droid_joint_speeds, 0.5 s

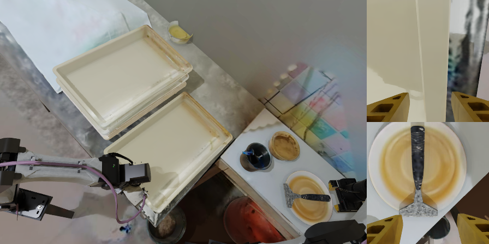R joints -43 108 105 -77 8 33, 274 -682 182, 4 -23 -97, -97 -24 1, 52. L joints -68 105 68 -38 -8 56, 163 57 39, 21 -18 -96, -81 52 -28, 39. Camera 0 1 884, 48 -8 -87, 23 -95 22

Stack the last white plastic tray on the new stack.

[0.00, 0.00, 0.00, 0.00, 0.00, 0.00, 0.45, 0.00, 0.00, 0.00, 0.00, 0.00, 0.00, 0.59]
